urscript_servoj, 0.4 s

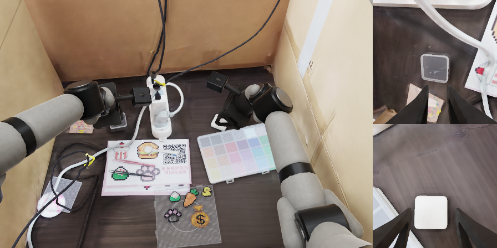R joints -24 0 -6 -68 -43 27 -70, 612 -85 36, 23 48 -85, 90 -43 0, 49. L joints -59 28 -70 -64 8 30 -36, 583 197 75, 34 -5 -94, -92 -21 -32, 21. Camera 39 11 827, 57 0 -82, 0 -100 0
servoj([-0.4145, 0.0080, -0.1085, -1.1788, -0.7472, 0.4661, -1.2174]) # right
rq_move(115) # right
servoj([-1.0264, 0.4970, -1.2245, -1.1178, 0.1322, 0.5198, -0.6355]) # left
rq_move(196) # left

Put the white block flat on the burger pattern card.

servoj([-0.4175, -0.0100, -0.0935, -1.1169, -0.7547, 0.4336, -1.1902]) # right
rq_move(194) # left
